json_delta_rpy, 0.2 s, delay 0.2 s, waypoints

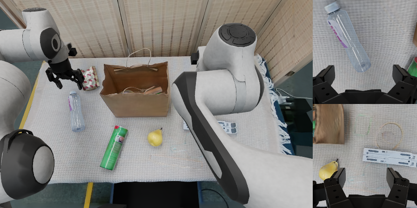R 526 -158 332, 10 0 -100, 8 -100 0, 61. L 603 391 214, -33 0 -94, 0 -100 0, 85. Camera 233 -19 903, 40 2 -91, 5 -100 0

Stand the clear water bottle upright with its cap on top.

{"right": {"position": {"x": 0.7, "y": 0.6, "z": 0.6}, "rotation": {"roll": -0.1, "pitch": -0.1, "yaw": -0.1}, "grip": 0.72}, "left": {"position": {"x": -0.4, "y": 22.4, "z": -29.2}, "rotation": {"roll": 0.0, "pitch": 2.0, "yaw": 5.9}}}
